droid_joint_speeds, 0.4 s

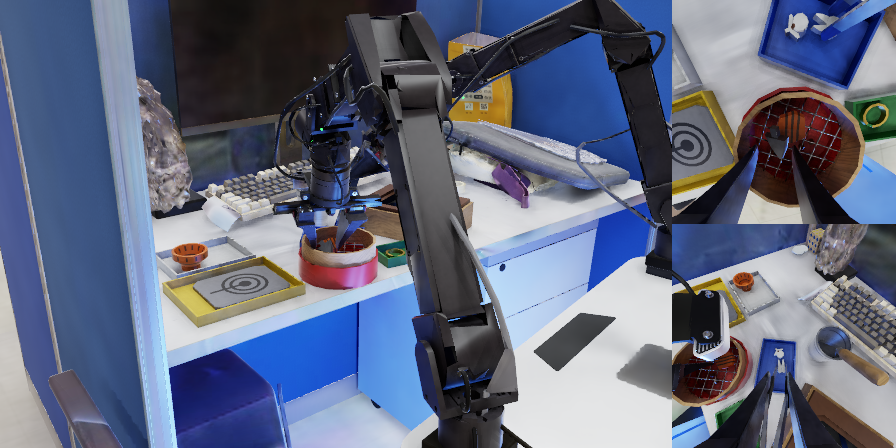R joints 24 110 84 -16 -11 -16, 467 -42 129, 54 48 -69, 70 -71 5, 21. L joints -28 121 96 -50 -2 3, 404 85 53, 20 -11 -97, -52 -86 -1, 39. Camera -255 759 450, 64 -68 -36, -73 -69 0

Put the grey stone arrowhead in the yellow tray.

[-0.01, 0.01, -0.01, 0.02, -0.03, -0.02, 0.59, 0.01, 0.01, 0.02, -0.01, 0.00, 0.00, 1.00]
